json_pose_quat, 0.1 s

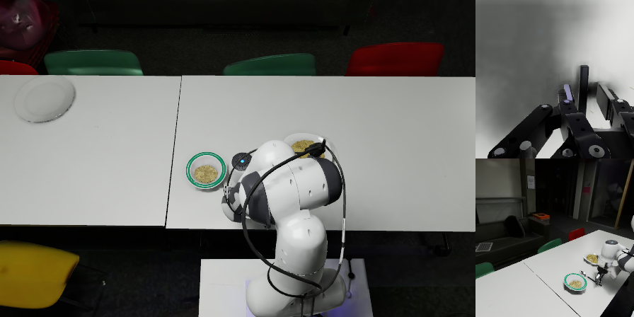R 402 132 20, 5 0 -100, 0 100 0, 32. Camera -121 142 1363, 46 1 -89, 0 -100 -1
{"arm": {"position": [0.402, 0.132, 0.020], "rotation": [0.026, 0.001, 1.000, 0.000], "gripper": 0.032}}

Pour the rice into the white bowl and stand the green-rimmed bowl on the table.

{"arm": {"position": [0.402, 0.132, 0.049], "rotation": [0.026, 0.000, 1.000, 0.000]}}
